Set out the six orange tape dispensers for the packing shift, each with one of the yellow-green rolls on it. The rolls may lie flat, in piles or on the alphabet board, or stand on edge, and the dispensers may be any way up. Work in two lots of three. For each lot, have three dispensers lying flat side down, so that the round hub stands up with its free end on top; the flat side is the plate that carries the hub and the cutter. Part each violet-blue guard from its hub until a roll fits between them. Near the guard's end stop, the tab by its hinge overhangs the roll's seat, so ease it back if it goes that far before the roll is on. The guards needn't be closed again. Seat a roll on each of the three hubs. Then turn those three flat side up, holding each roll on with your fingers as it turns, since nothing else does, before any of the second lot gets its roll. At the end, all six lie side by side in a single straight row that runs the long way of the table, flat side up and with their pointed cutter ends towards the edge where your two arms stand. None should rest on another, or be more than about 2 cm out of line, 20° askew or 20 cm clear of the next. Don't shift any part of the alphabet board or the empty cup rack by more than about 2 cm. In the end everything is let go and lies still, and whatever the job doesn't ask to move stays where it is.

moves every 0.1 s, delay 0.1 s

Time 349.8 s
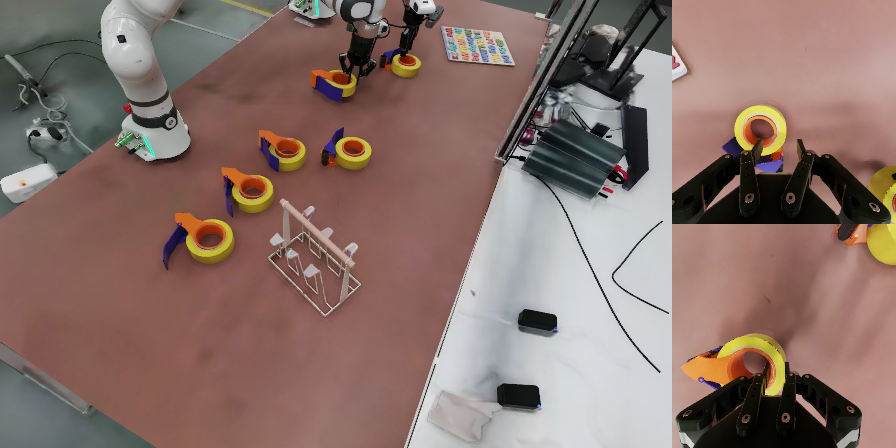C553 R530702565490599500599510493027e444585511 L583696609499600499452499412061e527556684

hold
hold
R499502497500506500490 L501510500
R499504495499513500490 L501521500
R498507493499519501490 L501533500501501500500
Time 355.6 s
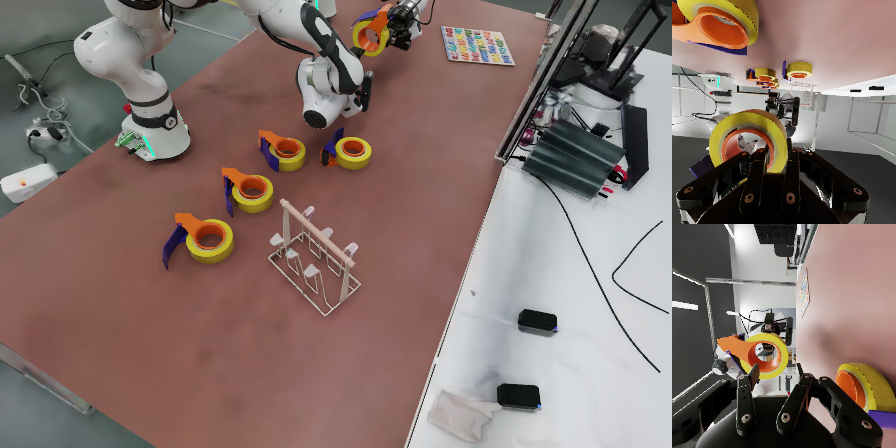C553 R534667546542502591500600498064e436572464 L551659558455504411589508455028e544565687

R509495507 L508483496496496503490
R508496505 L508483496496496503490
R507497505 L507483496496496503490
R506498504 L507483496496496503490
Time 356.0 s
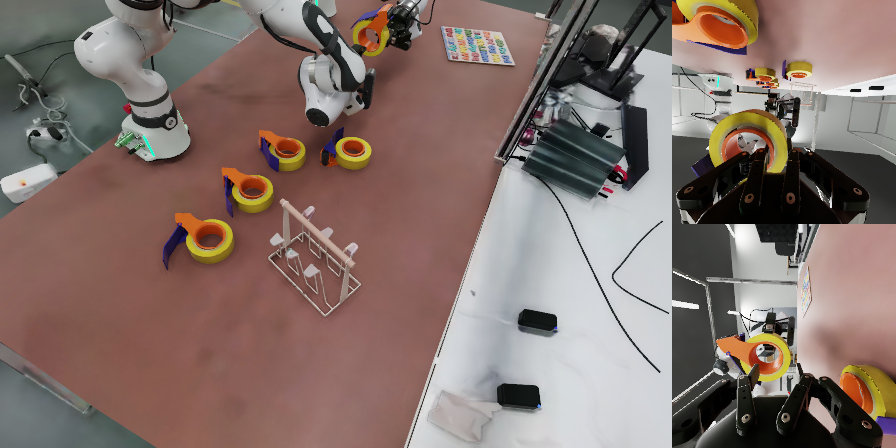C553 R535666548541501591500600499064e437573464 L551659558455504411589508456028e544565687

R505499503 L507484497496496503490
R503499502 L507484497496496503490
R503499501 L507484497497496503490
R502499502 L507484497497495503490
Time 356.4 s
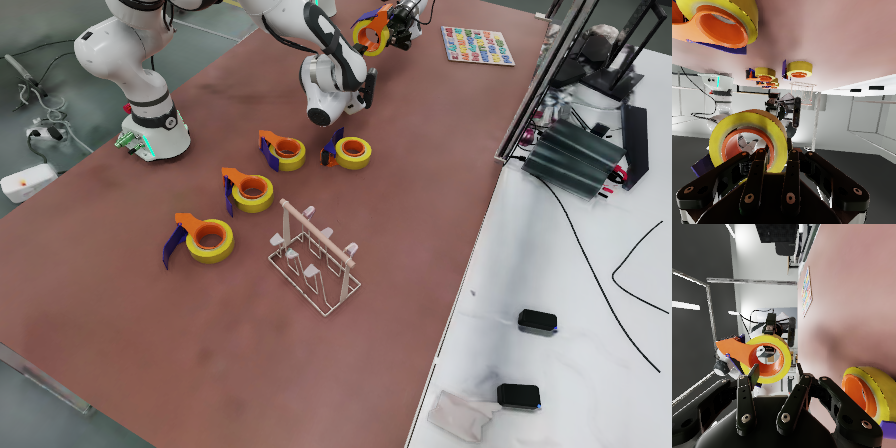C553 R536665549541501591500600499064e437573464 L551659558455504411589508455028e544565687

R502499502 L507484497497495503490
R502499502 L507484497496495503490
R502499501 L507484497496496503490
R502499501 L507484497496496503490
R502499501 L507484497497496503490
R502499501 L507484497497496503490
R502499501 L507484497497496503490
L507484497496496503490
L507484497496496502490
L507486497497496502490
L506488498497496502490
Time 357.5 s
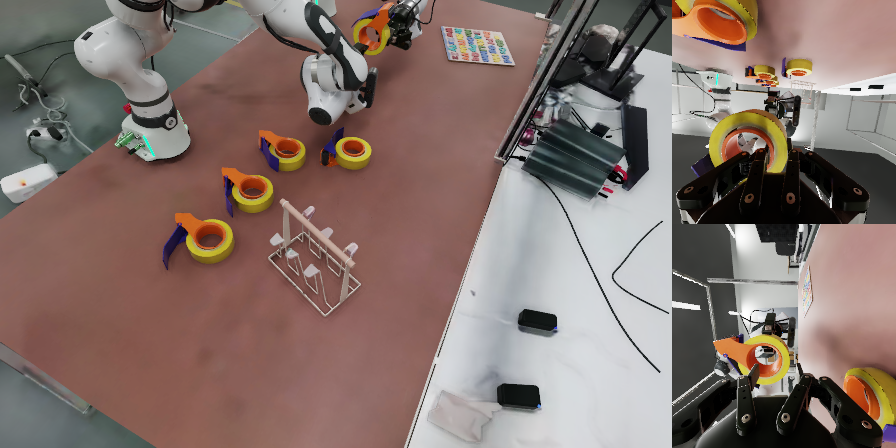C553 R537665549541500591500600500064e438574464 L552658558456503410589508456028e544565687

L505489498498496502490
L504489498498497501490
L504489498498497501490
L504490498498497501490
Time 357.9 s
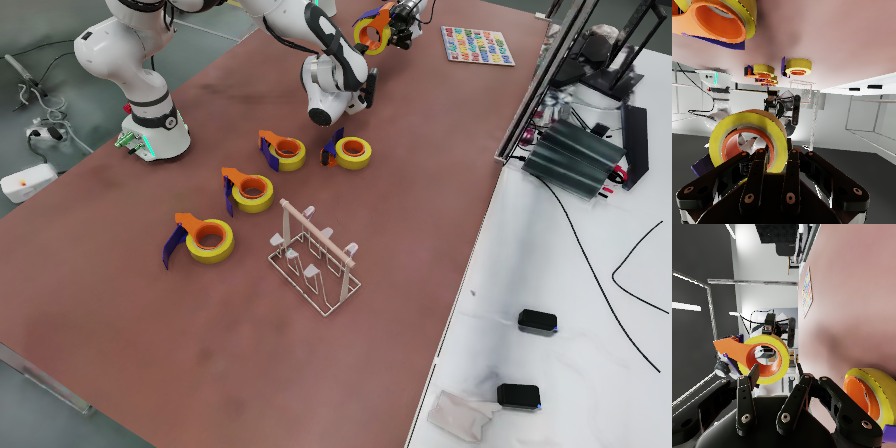C553 R537665549542500591500600500064e438574464 L552657558456502410590509456028e545565687

L504490498498497501490
L504490498498497501490
L504490498498497501490
L504490498498497501490
L504491499498497501490
L502493500
L501496502
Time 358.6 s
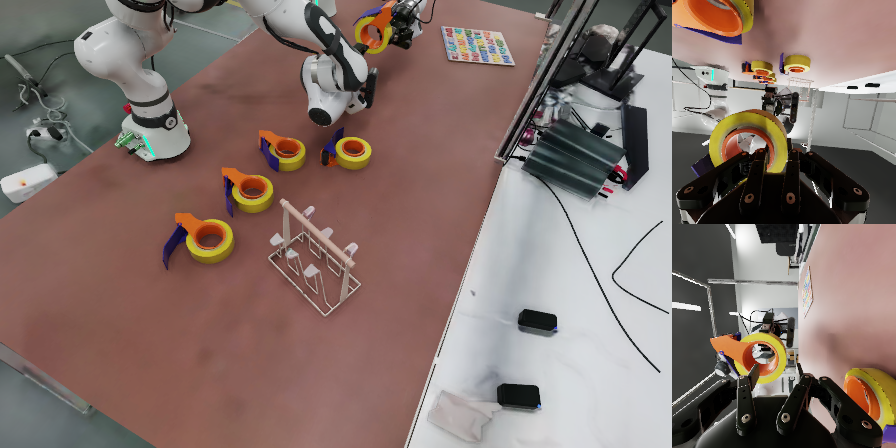C553 R537665549542500591500600500064e438574464 L553656557458501409590510458028e545565688

L500497502
L499498502
L499498502
R503500509 L499498502
R508500519501500499500 L499498502
R512499528 L499498502
R516500533501500498500 L499498502
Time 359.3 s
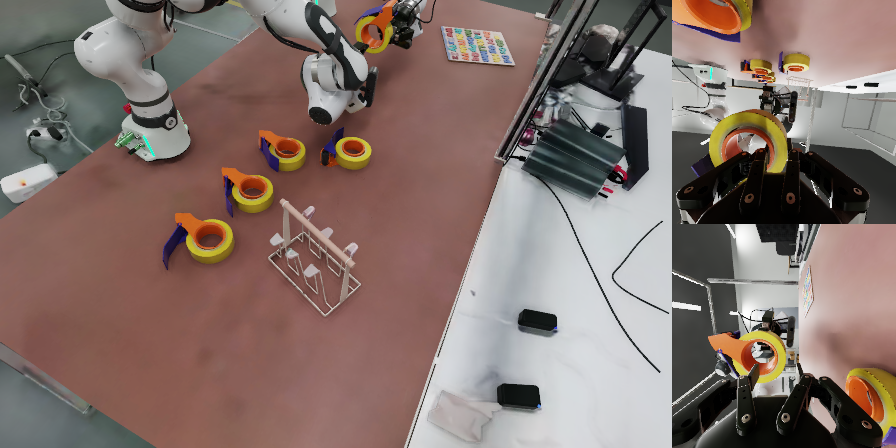C553 R537664551541499591500600501064e438574464 L553655557459500409591510459028e545565688

R516501529 L498498503
R515502523 L498499503
R513503516 L498499503
R512503513 L498500503
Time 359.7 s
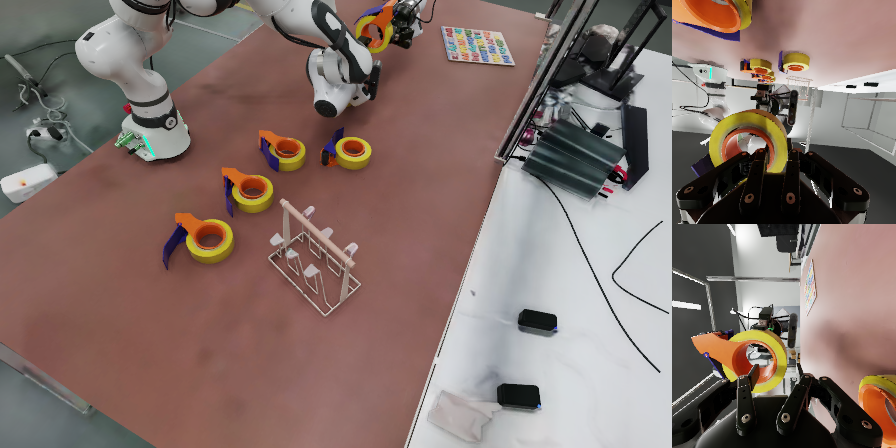C553 R540664559540499591500600502064e441576467 L553655557459500409591510459028e545565688

R512502512 L499500503
R511502513 L499500503
R509502511 L499499502
R507502508 L499499502
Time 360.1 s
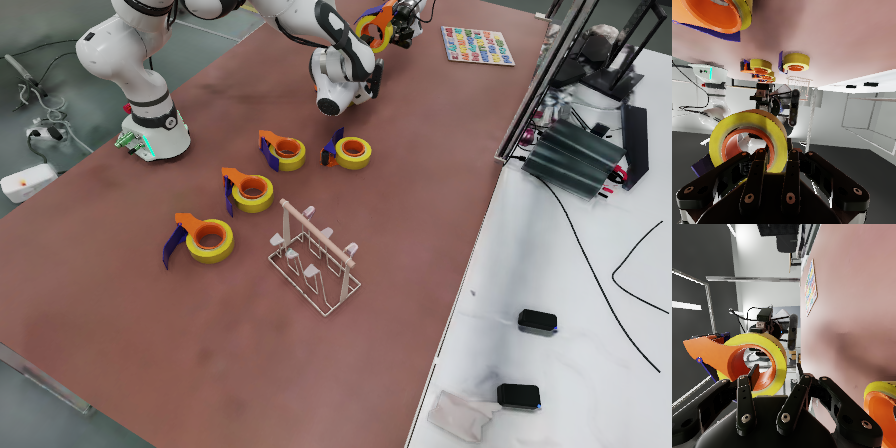C553 R542664562541498591500600502064e442578468 L553655557459500409591510459028e545565688

R506502505499501498460 L499499501
R505502503499501498460 L499500501
R504501502499501498460 L499500501
R503501502499501498460 L499500501
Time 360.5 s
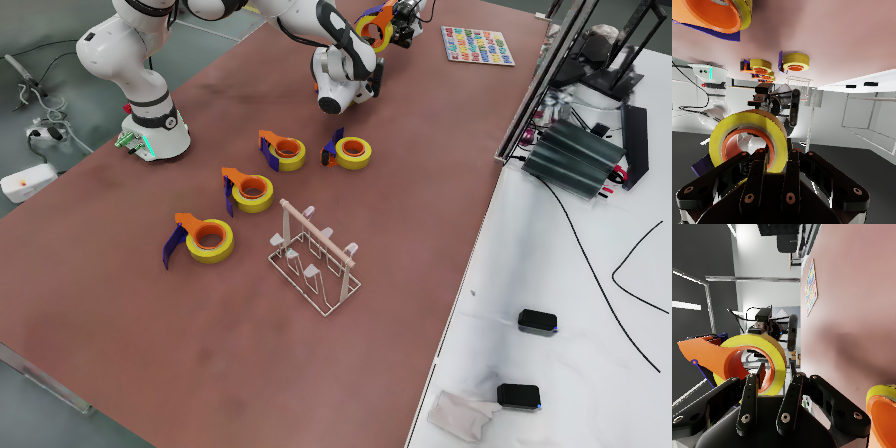C553 R543664563541498591500600502037e443578468 L553655557459500409591509459028e544565688

R502501502499501498471
R502500502500500498471
R502500502500500498471
R502500502
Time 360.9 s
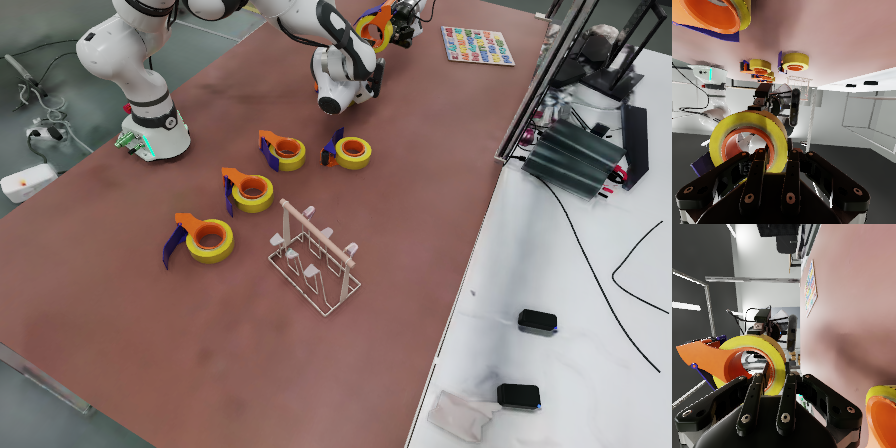C553 R543665563541499591500600502028e443579468 L553655557459500409591508459028e544564688

R502500502
R502500502
R502500501
R502500501
R502500501
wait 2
L498500499
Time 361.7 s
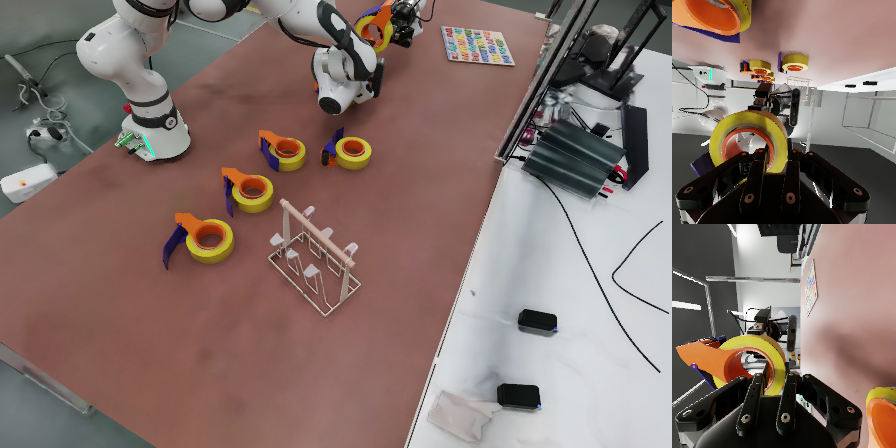C553 R543665564541498591501600502028e444579469 L553655558459500409591508459028e544564688

L498500499
L498500499
L498500499
L498500499
L498500499
L498500499
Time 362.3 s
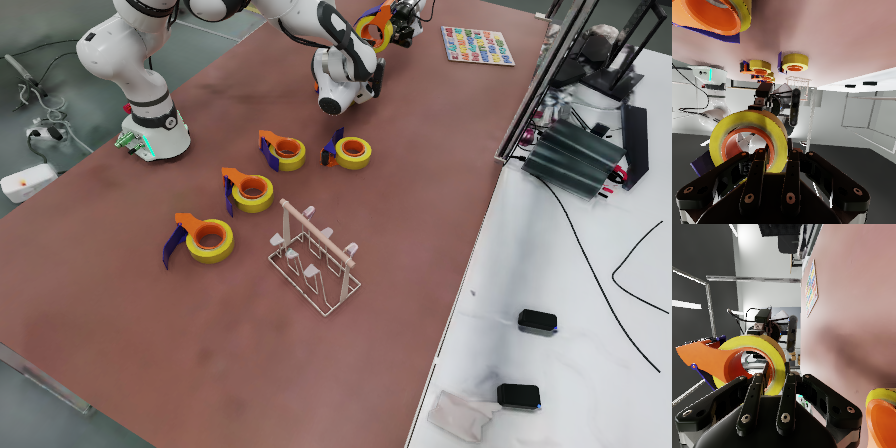C553 R543665564541498591502600501028e444579469 L553655558459500409591508459028e544564688

L498500499500501501533
L498500499500501500533
L498500499500501500533
L500503500501500499524
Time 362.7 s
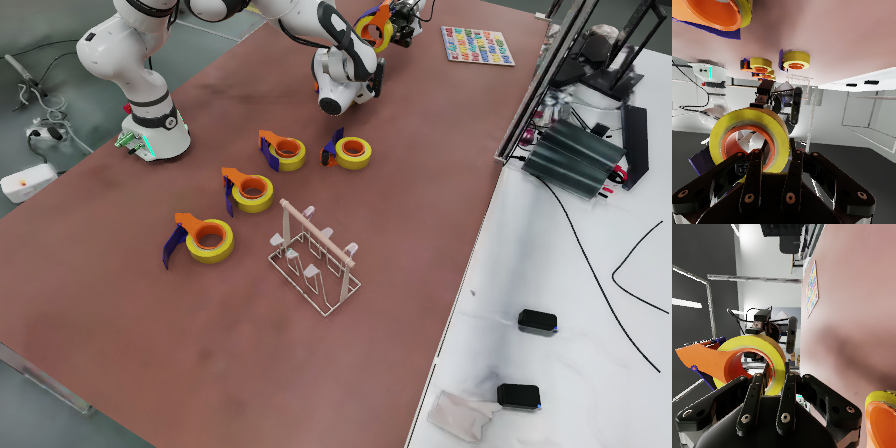C553 R544665564541498591504600501028e444579469 L553654557459498409591509459044e544564688

R499497499 L503507501502500498511
R499496498 L504509503502500498500
R499496498 L505509503503500497500
R499496498 L505509503503500497500
R499496498 L505510503503500497500
R498496498 L505510503502500497500
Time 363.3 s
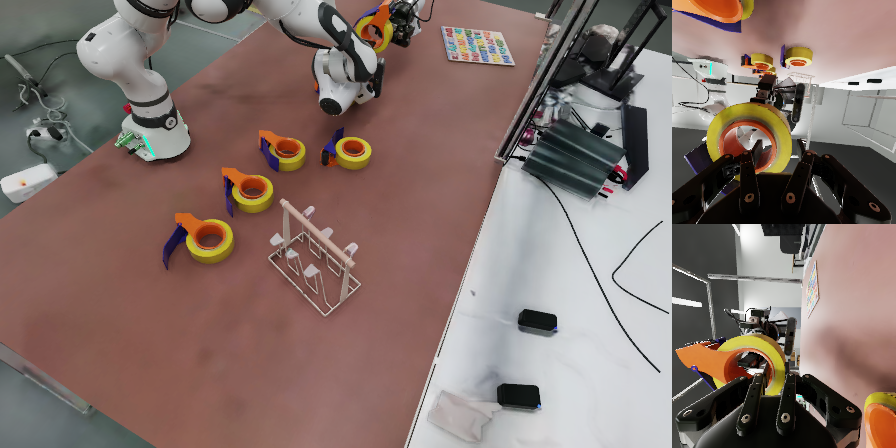C553 R544665564541498591504600501027e444580469 L552652557459497409590510459061e544564688

R498496498 L505510503502500497500
R498497498 L505510503502500497500
R498497498 L508510509502500497500
R498497498 L510510516503500497500
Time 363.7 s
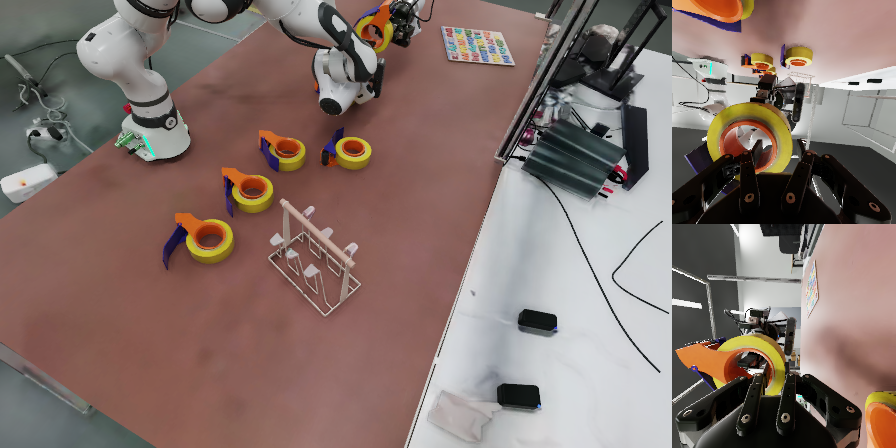C553 R544665564541498591503600501027e444580469 L552652557459497409590510458061e544564688

R495497492 L518510531503500497500
R493497486 L524510546503500497500
R490497481499500501490 L523510548503501496500
R486498479 L518511544503502496500
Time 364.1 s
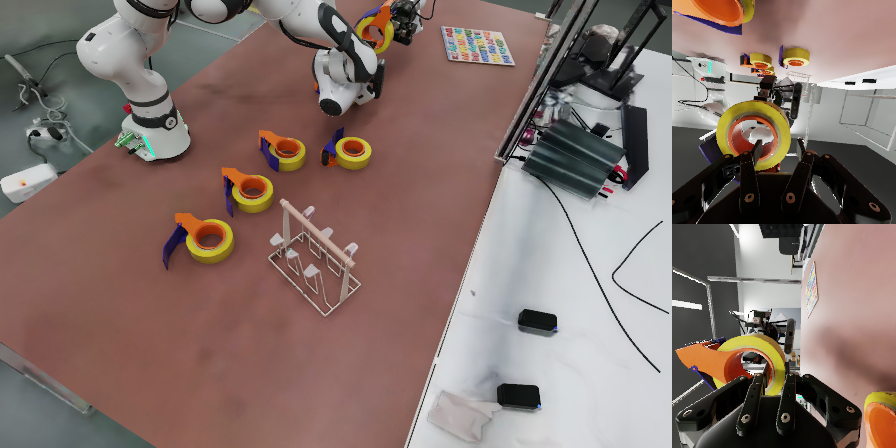C553 R544665563542498591503600501027e444580468 L556652562461496408591511460061e544563690

R480501480492498497490 L509511531503503496500
R475503482484496494490 L502512519504503496500
R468508481471493487490 L499512512504504496500
R463512478459490483490 L498512510504504496500
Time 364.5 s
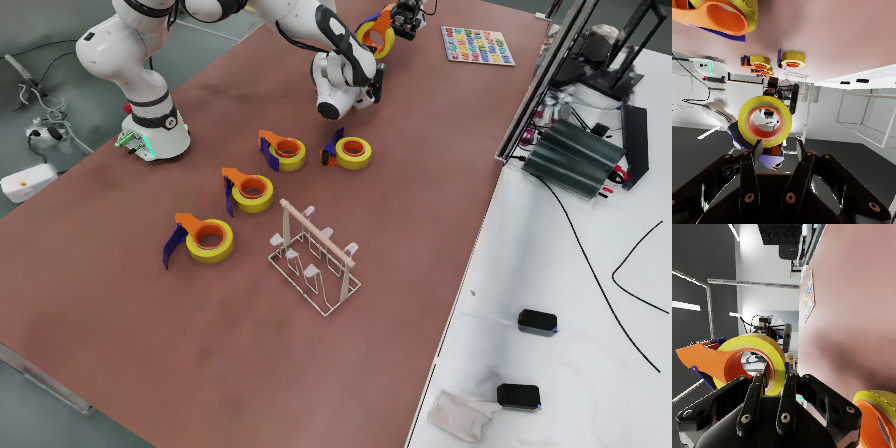C553 R544667557544502590505600496027e442578468 L560652569462496408592511462061e543561694

R459515475451485480490 L499512509504504496500
R457516472447482478490 L499512509503504496500
R456516470447478478490 L499512509503504495500
R457518468448475478490 L499512509503504495500
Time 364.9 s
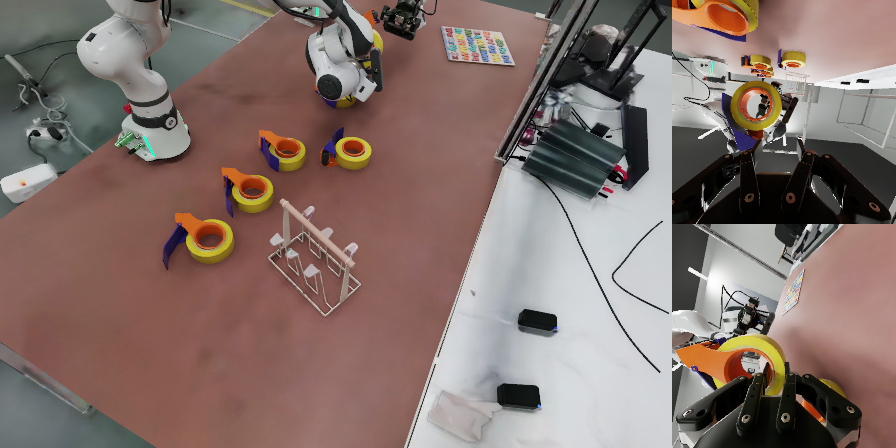C553 R537673551536534587526586455027e434568474 L560652569462496408592511461061e543561694

R458520465450470481490 L499513509504504495500
R460521463451468482490 L499513509504504495500
R462521462453465486490 L499513509504504495500
R464520461455464488490 L499513509504504495500
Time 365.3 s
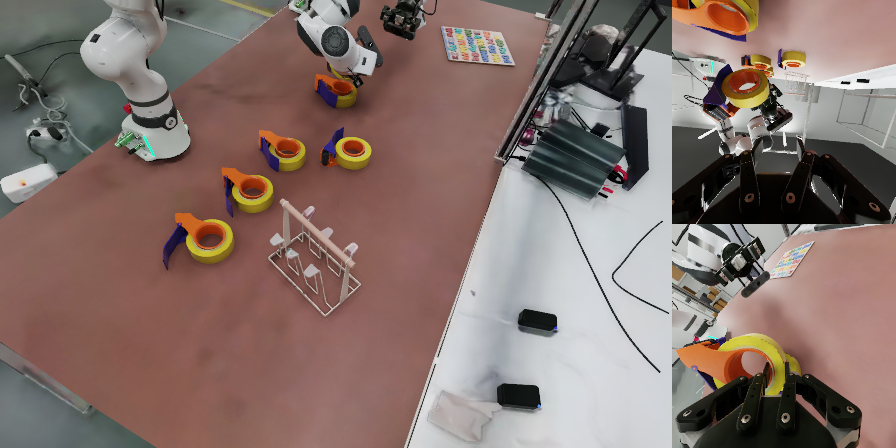C553 R527680543522569569558548433027e425560482 L560652569462496408592511461061e543561694

R466518461458461492490 L499513509504504495500
R467517461459460494490 L501512508503503496500
R468516460462458498490 L503509505503501497500
R468515461464457501490 L502506502
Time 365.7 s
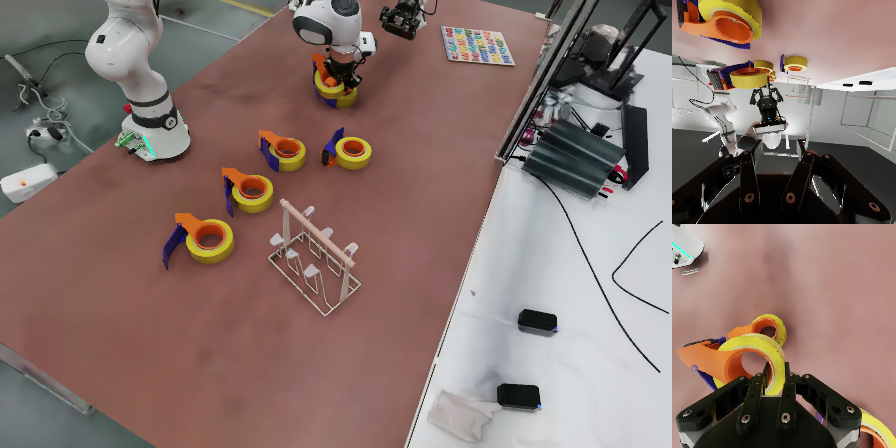C553 R519688534506592539585515450027e422559486 L559654571459498409591510459061e543561694

R472513464469461504490 L501504501
R480511468474466505490 L500503500
R489516476481476504490 L500503500
R497525482487484503490 L500503500
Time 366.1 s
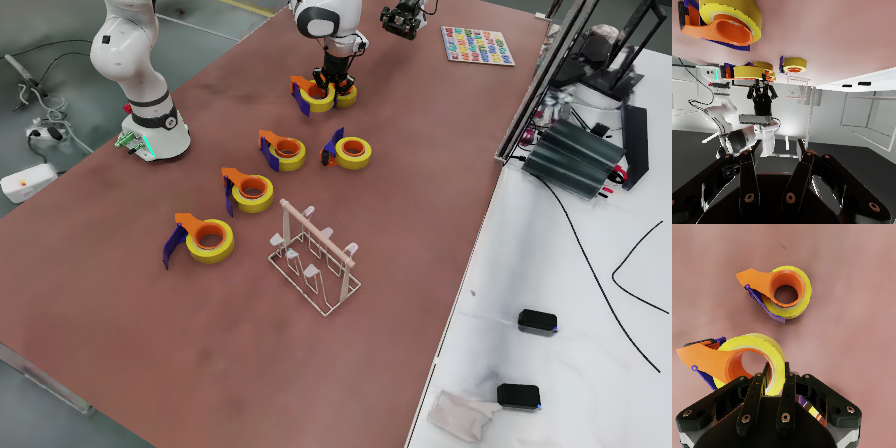C553 R509693526493599510598509483027e422559489 L559654572459499409591509459061e543561694

R502528486492490501490 L500504500
R505528488494494501490 L500504500
R508519490496496500490 L500503500
R509510492496497499490 L499503500
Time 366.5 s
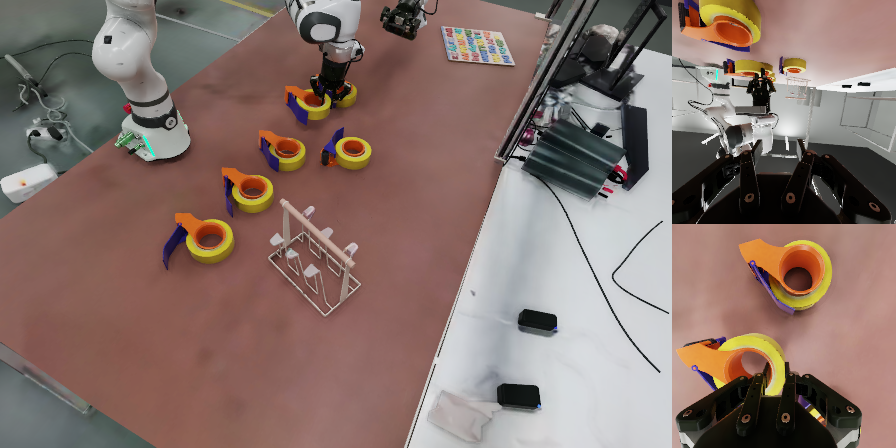C553 R507700524489599503599511490027e425561491 L560654572459500409591509459061e543561694

R509504493497497498490 L499502500
R508501493497496498490
R506500493496496498490
R506501492496496498490
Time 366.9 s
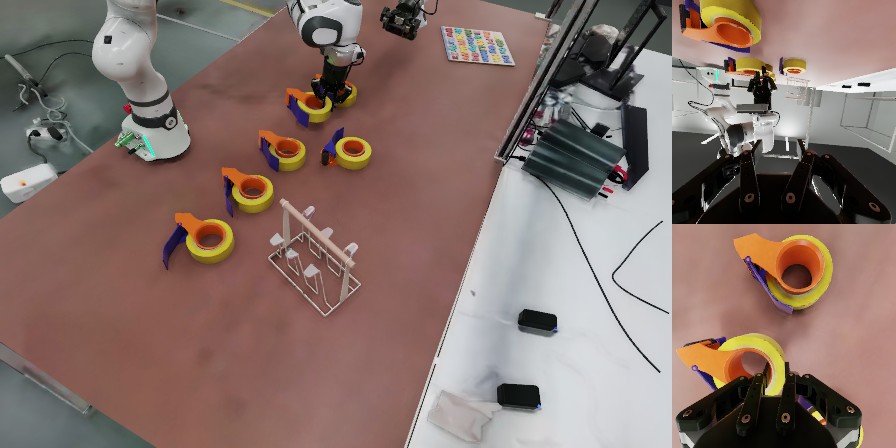C553 R507702524489599503599512490027e427562491 L559654572459500409591509459061e543561694

R505501492496496498490
R505501492497497498490
R505501492497497498490
R505501492497497498490
R505501492497497498490
R505501492497497498490
R504501493497497499490
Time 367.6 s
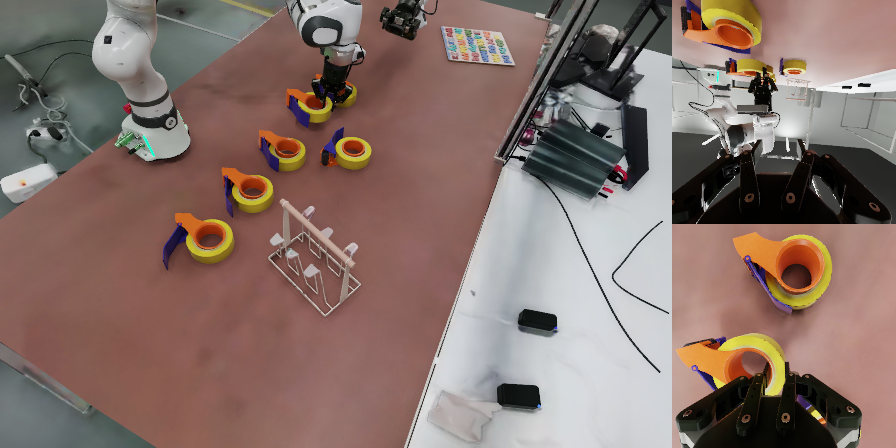C553 R508702523489599503599511491027e427562491 L559655572459501409591509459061e543561694

R502501495
R501501498
hold
hold
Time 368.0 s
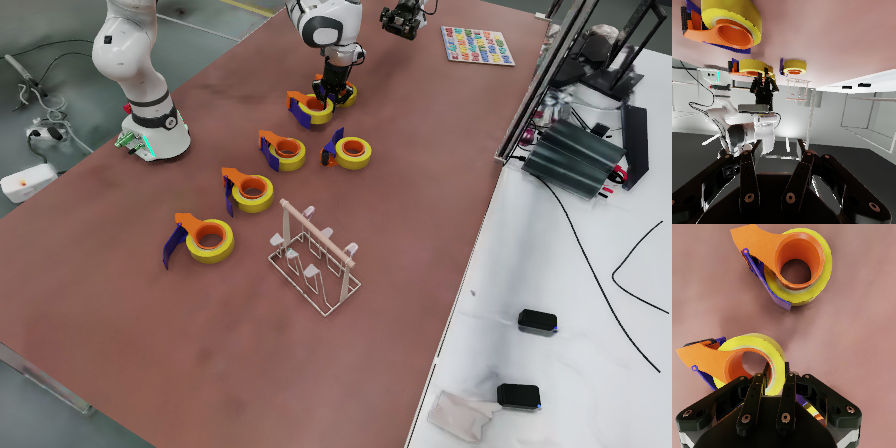C553 R509702522490600501599510493027e427562491 L559655572459501409591509459061e543561694

R501506499499502500490
R501511497500505501490
R501515497501508502490
R502518497501509502490
R502516498502509501490
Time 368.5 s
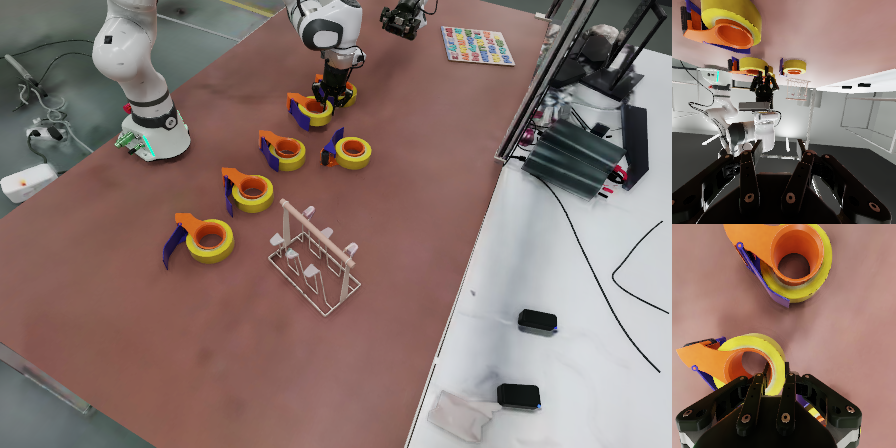C553 R508704521489599500599511489027e429563491 L559655572459501409591509459061e543561694

R502513500502508501490
R502510502502505501490
R501507503502504501490
R501506504502503501490
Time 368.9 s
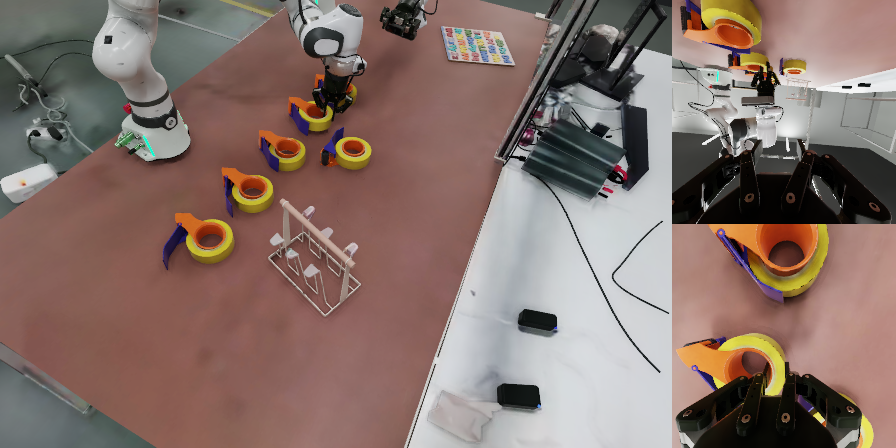C553 R509708519489599501598511484027e431565491 L559655572459501409591509459061e543561694

R501506504502503500490
R501504504
R500503503
R500501503502502501523
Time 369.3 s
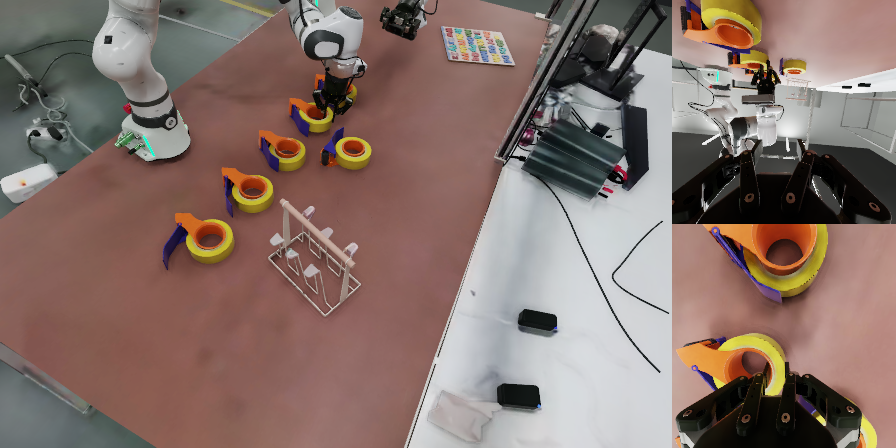C553 R509710520489599501598511483027e432566491 L559655572459501409591509459061e543561694

R500501503502502501523
R500500503502502501523
R499501502502502501513
R497502502
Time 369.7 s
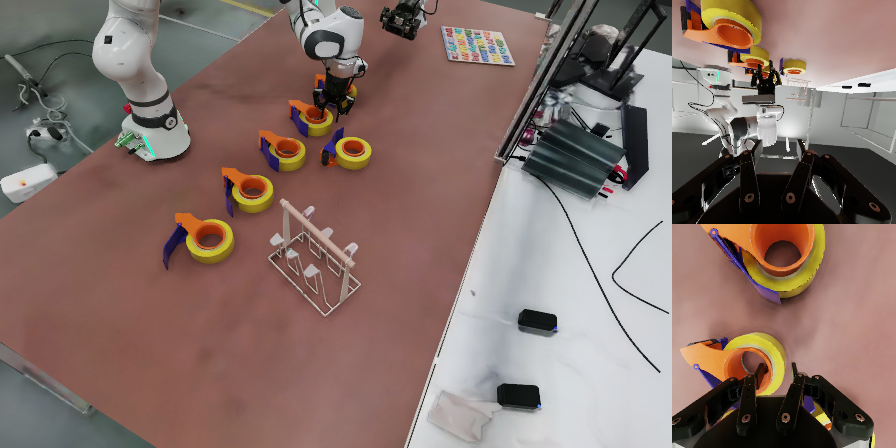C553 R510709520489599501598511483049e432566491 L559655572459501409591509459061e543561694

R496502502
R496502502
R496502502
R496502502
R496502502
R496502502
R496502502
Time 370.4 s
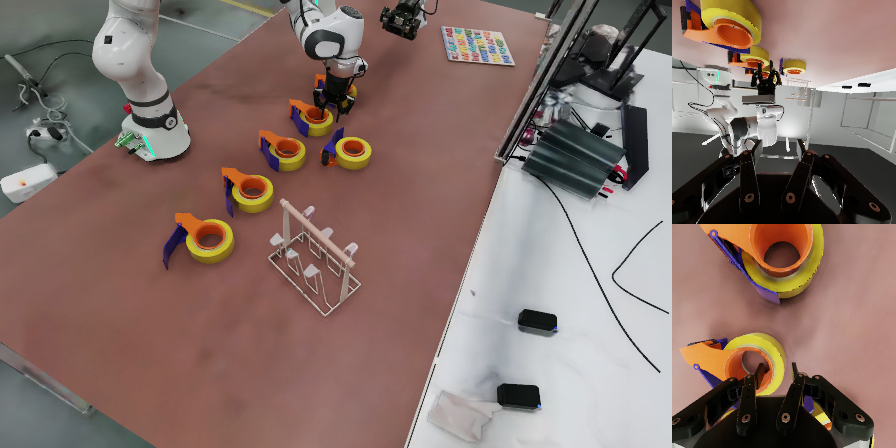C553 R510709520489599502598511482049e432566491 L559655572459501409591509459061e543561694

R497502501
R497502501
R498494501
R498485501
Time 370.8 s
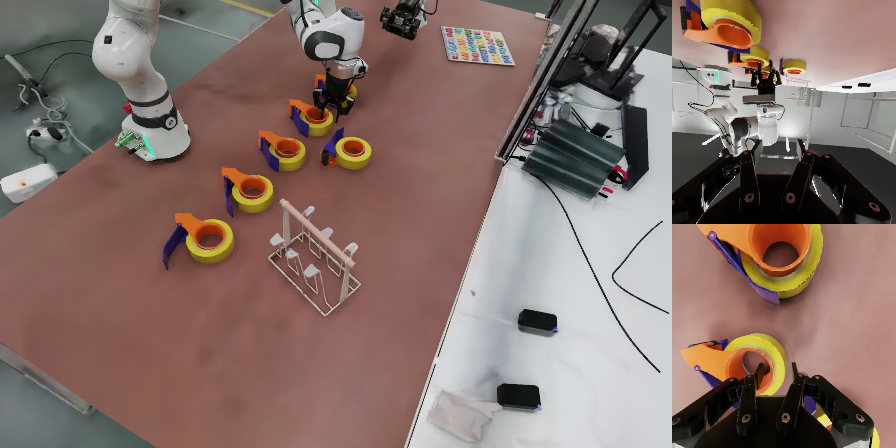C553 R509710520489599503597512481049e432566490 L559655572459501409591509459061e543561694

R499465500
R501446498500501500500
R508441484498508498500
R514444470497515497500
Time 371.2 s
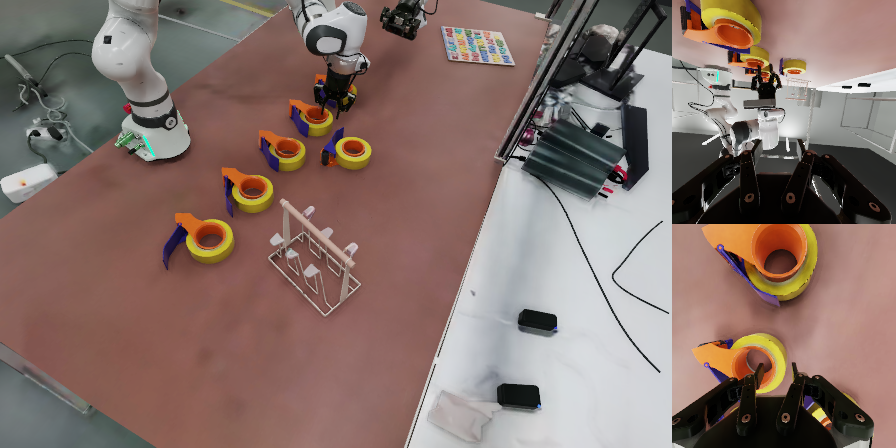C553 R510704520488599503597513479049e430564490 L559655572459501409591509459061e543561694

R524460448496527496505
R533475431495535496505
R540486420495542496507
R544491417495545496500
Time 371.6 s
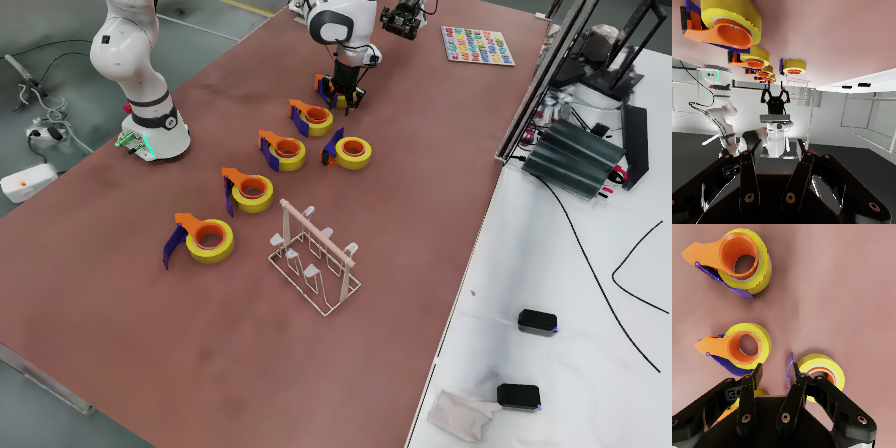C553 R518692505492600502588507452054e426561486 L559655572459501409591509459061e543561694

R545494425496543496505
R544496434497540496500
R536505454498530497500
R528513470499521498500
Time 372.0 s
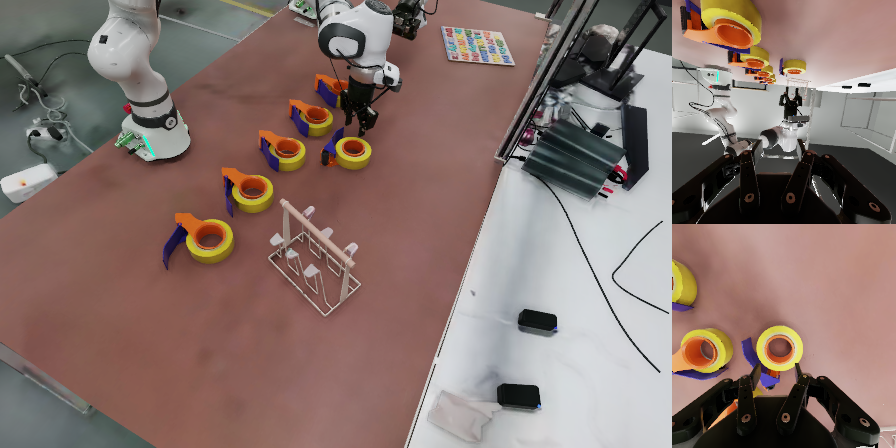C553 R529689479498600499559501419059e429563481 L559655572459501409591509459061e543561694

R517519487500512500500
R512521497500506500500
R509515501
R509507501
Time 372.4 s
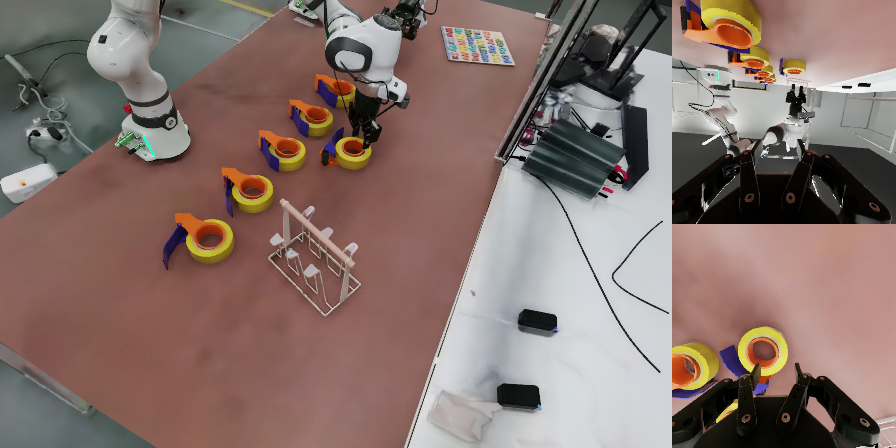C553 R533694474497600499547501412059e434567480 L559655572459501409591509459061e543561694

R508501501
R508498501
R508497501
R507498501
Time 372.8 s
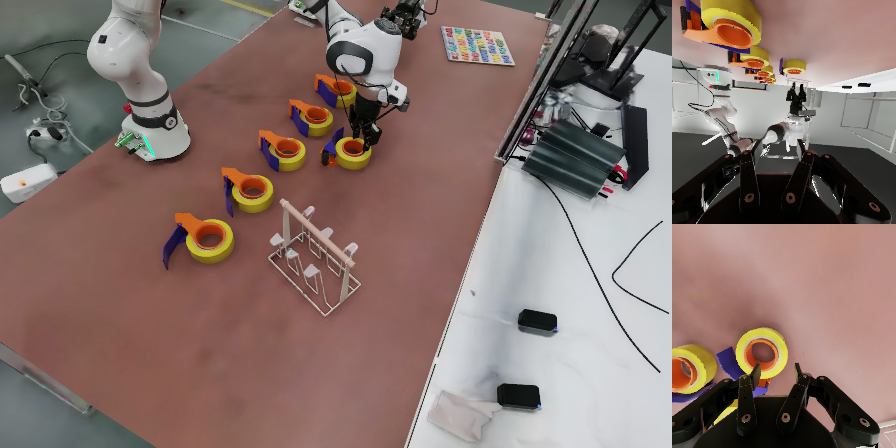C553 R533696474497600499547501411059e435568480 L559655572459501409591509459061e543561694

R506498501
R506499501
R506499501
R506499501
R506499501
R506499501
R506499501
R504499501
R503500501
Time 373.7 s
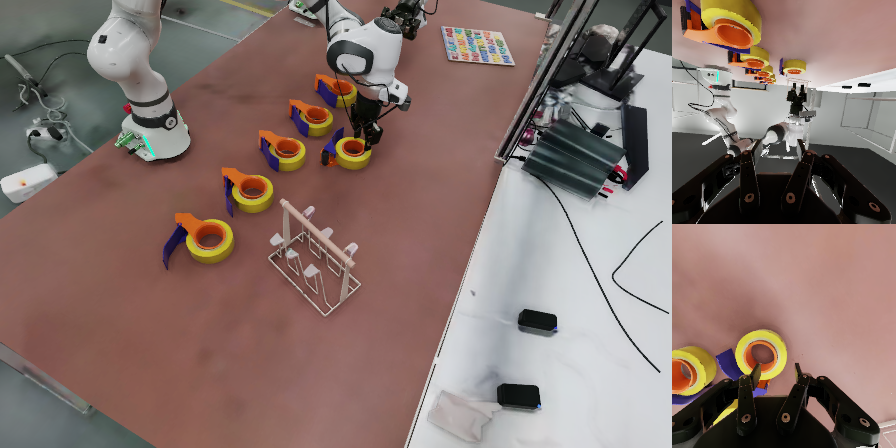C553 R534695474498600499546500411059e435568480 L559655572459501409591509459061e543561694

R502501501
hold
hold
hold
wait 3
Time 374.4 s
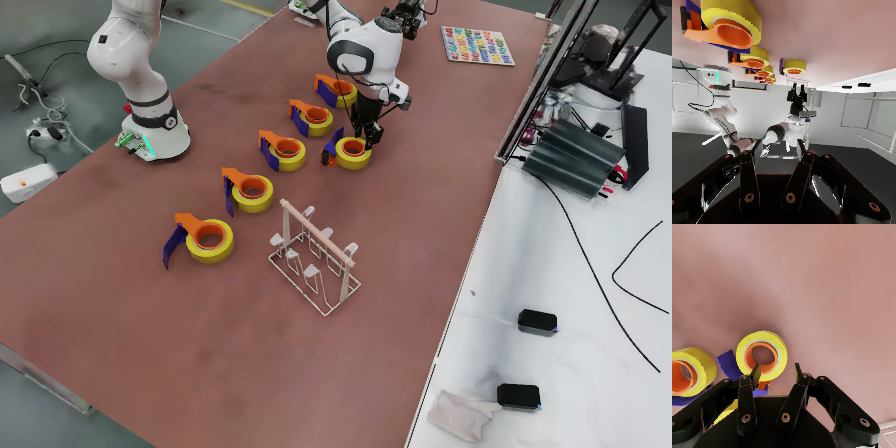C553 R535695474498600499546500411059e435568480 L559655572459501409591509459061e543561694

hold
hold
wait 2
R499510499 L499502500497500495500
R499521499 L498503500495500491500
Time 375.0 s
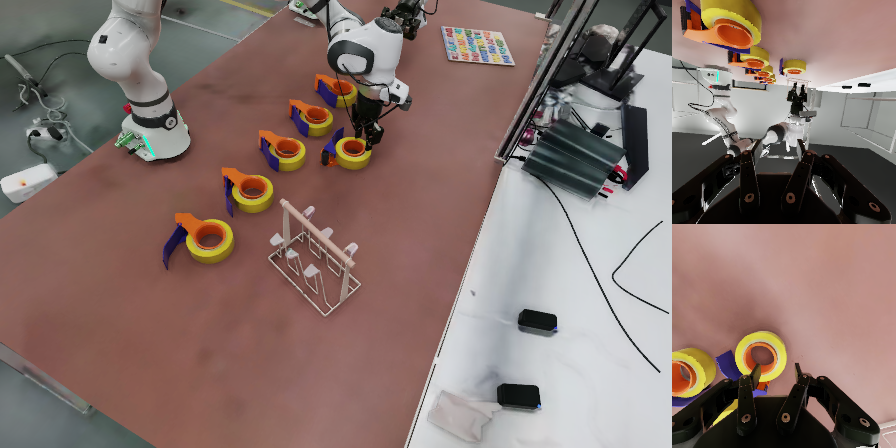C553 R535696474498600499546500411059e436569480 L559655572459501409591508459061e543561694

R498532499 L493506499490501478500
R497540498 L490508499485501467500
R497540498500501500500 L485511498480501455500
R496538498 L481513498476500448500
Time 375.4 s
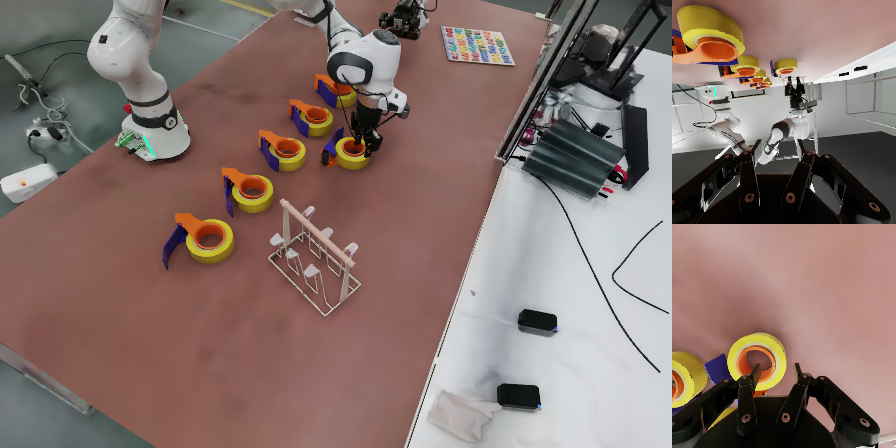C553 R535704474498600499546500411059e439572480 L558656571459500409589481459061e544562694

R497528499 L478515498474500444500
R497519499 L478515498474499442500
R498508499 L480515498473498442500
L483514498473497442500
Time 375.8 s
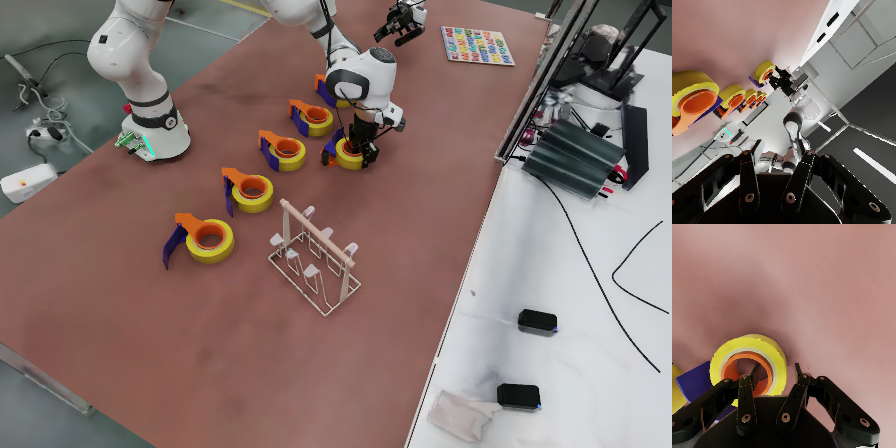C553 R535714474498600499545500411059e443576480 L552661571456500410560425471061e545563692

R499498499500501500460 L486512497477497449500
R499497500500500500460 L488510495480496456500
R499497500500500500460 L488507486486496470500
R498498500500500500460 L487505478491496480500
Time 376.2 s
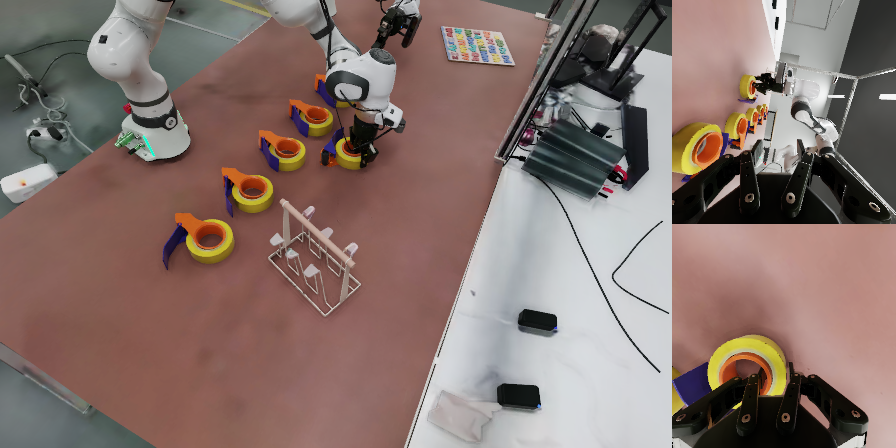C553 R535714473499600499545500411034e443576480 L547664570456499410513401494061e545565689

R498498500500500500472 L489503476496496490500
R498498500500500500472 L492502476499497495500
R498490500500500500472 L497501482500497497500
R498483500 L501500488500496499500
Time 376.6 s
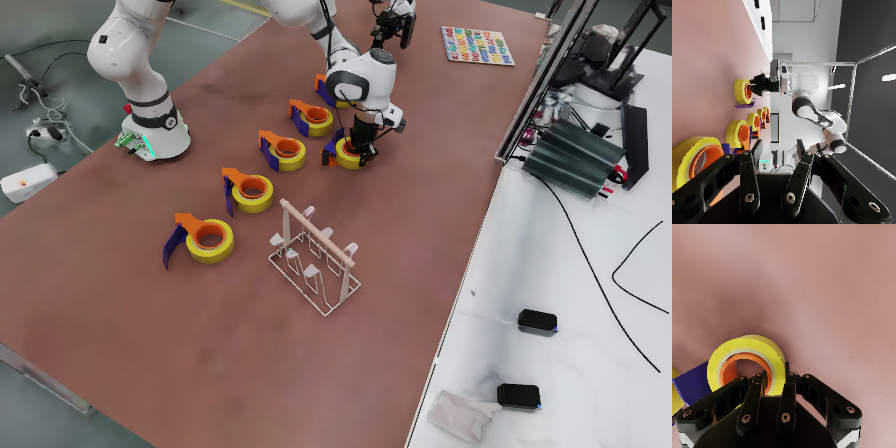C553 R535714473499600499545500411028e443576480 L542665565455500411501400500061e545566686

R498462501501501500490 L504500493500496499500
R497442502 L504501495500495500500
R494431513507510499490 L504501495500496500500
R491427523512519497490 L503501496500496500500
